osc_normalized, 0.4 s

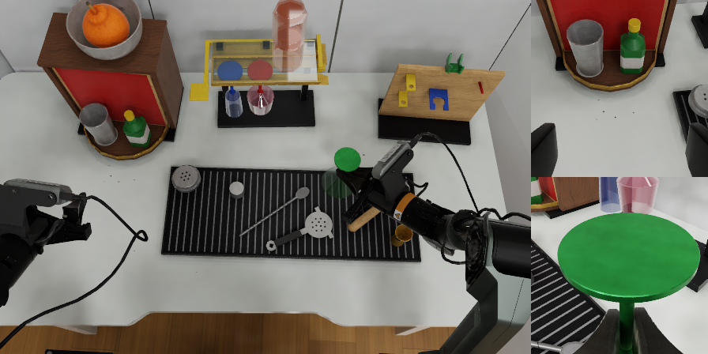R 380 -192 125, 64 69 -34, 73 -68 -1, 7. L 275 302 258, 81 -11 -57, -14 -99 0, 71. Camera -2 -38 1001, 39 0 -92, 0 -100 0

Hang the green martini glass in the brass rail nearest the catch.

[0.420, -0.122, 0.083, -0.106, -0.149, -0.335, 1.00, 0.000, 0.000, 0.000, 0.000, 0.000, 0.000, -0.44]
